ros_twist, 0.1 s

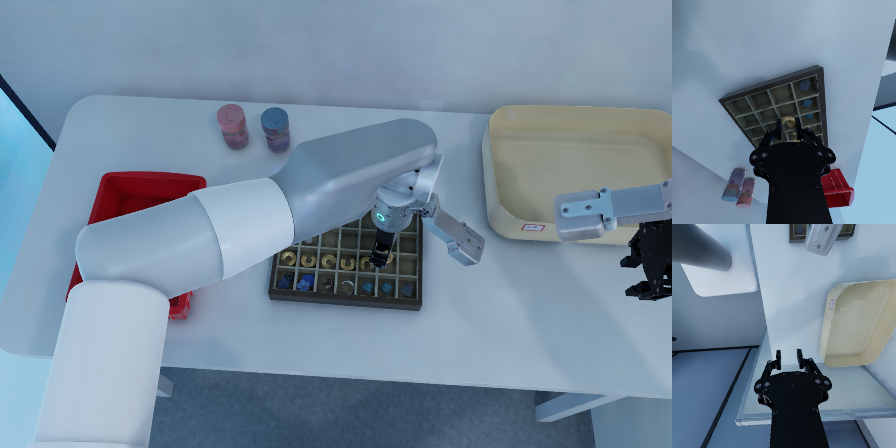R 383 -294 269, 0 -1 -100, 100 2 0, 30. L 475 -9 63, 0 1 -100, -96 27 0, 23. Camera 122 37 862, 45 4 -89, 9 -100 0

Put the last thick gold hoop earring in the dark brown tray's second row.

right_twist: {linear: {x: 0.000, y: 0.000, z: 0.000}, angular: {x: 0.00, y: 0.00, z: 0.00}}
right_gripper: {position: 0.030}
left_twist: {linear: {x: 0.002, y: 0.003, z: -0.002}, angular: {x: 0.00, y: 0.00, z: 0.00}}
left_gripper: {position: 0.018}
